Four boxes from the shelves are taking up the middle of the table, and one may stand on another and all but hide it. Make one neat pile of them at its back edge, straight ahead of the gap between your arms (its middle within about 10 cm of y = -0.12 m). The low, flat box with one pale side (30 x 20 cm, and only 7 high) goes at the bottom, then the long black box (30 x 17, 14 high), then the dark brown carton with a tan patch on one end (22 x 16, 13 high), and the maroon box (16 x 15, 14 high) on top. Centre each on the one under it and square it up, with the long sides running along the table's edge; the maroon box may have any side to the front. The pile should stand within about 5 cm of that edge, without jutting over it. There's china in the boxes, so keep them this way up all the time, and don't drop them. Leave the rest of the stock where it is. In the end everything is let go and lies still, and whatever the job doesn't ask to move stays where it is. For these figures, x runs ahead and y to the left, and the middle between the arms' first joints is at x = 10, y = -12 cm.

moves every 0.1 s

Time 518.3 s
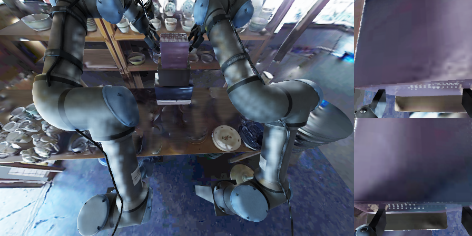C558 R522580430445583511495484599088 L482580428556580520506520402088

R514501500 L486502498
R519498500 L481499498
R521497500 L480498498
R516496499 L484497499
R509497500 L491497499
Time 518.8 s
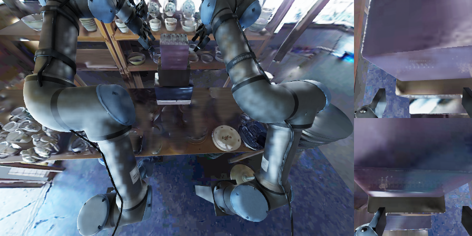C558 R529580430445583511495483598088 L475580427556580520506520402088

R503497500 L497498499
R501497500 L499498500
hold
hold
hold
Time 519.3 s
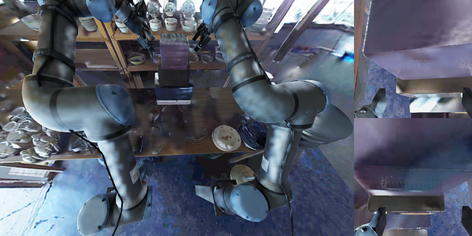C558 R530579430445583511495483598088 L474579427556580520506521402088

hold
R501500498 L500500498
R502500497 L498500497
R509498488 L492498488
R515494481 L487495480
R525493470 L479493468
R529492465 L475493462
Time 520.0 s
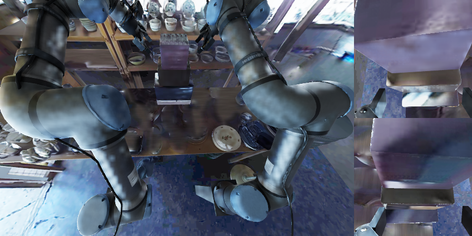C558 R536579423445583511495484599088 L469579419556580520505520402088

R529492466 L475493464
R524492471 L480494469
R514495483 L488495482
R508496490 L493497489
R502497497 L499498497
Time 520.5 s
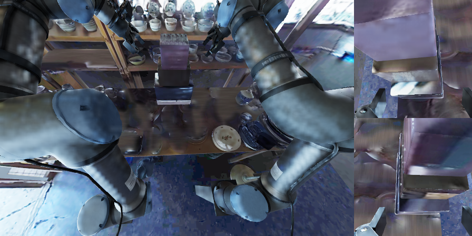C558 R543578414445583511495484598088 L462577410556580520505521402088

R502498498 L500499498
R501498499
R501498499
R501497499
R501498499
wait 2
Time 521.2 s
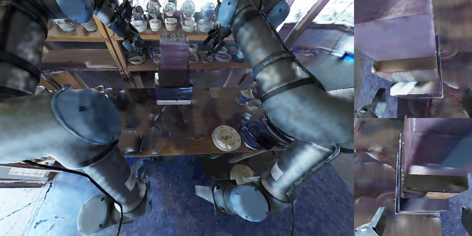C558 R544577413445583511495483598088 L462577409556580520506521402088

hold
hold
hold
hold
hold
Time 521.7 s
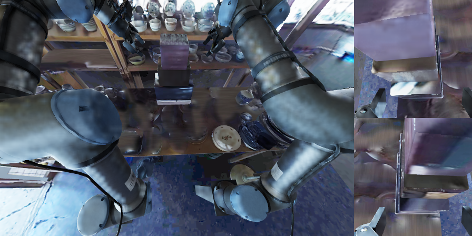C558 R544577413445583511495483598088 L462577409556580520506521402088

hold
hold
hold
hold
hold
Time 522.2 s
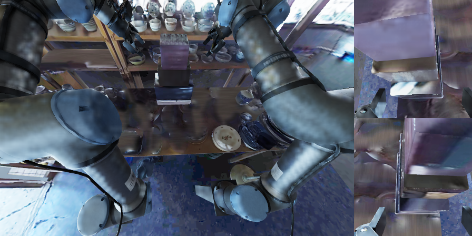C558 R544577413445583511495483598088 L462577409556580520506521402088

done
